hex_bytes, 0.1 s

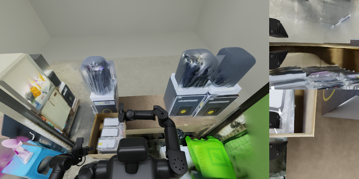R -137 1100 532, -4 96 28, 100 1 9, 26. L -444 1129 282, 0 91 42, 100 -2 4, 31. Camera 1329, -2 75 66, 100 3 0

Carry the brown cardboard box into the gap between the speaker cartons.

80480A7F97F8803800FFF80781D7F07F3800802FFF
